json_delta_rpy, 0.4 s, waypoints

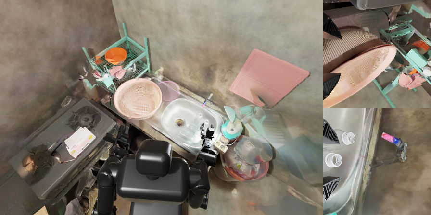R 466 -380 93, 92 -16 -35, -17 -99 0, 55. L 382 261 204, 95 8 -29, 27 -64 72, 58. Camera -122 -47 1397, 49 3 -87, 7 -100 0

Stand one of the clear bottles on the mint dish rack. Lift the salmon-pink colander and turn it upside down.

{"right": {"position": {"x": 6.0, "y": -0.8, "z": -7.1}, "rotation": {"roll": -0.2, "pitch": -0.8, "yaw": -1.1}, "grip": 0.57}, "left": {"position": {"x": 56.1, "y": 19.1, "z": 26.8}, "rotation": {"roll": -20.1, "pitch": 27.0, "yaw": -3.8}}}
